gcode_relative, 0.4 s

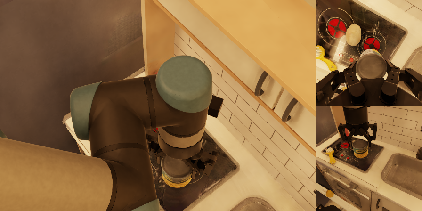R 373 -45 71, 0 0 -100, 48 -88 1, 62. Camera 156 -264 814, 31 40 -86, 79 -61 0

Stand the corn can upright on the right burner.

G91 G1 X14.2 Y2.8 Z-13.1 A-0.1 B0.0 C4.3 S21.4
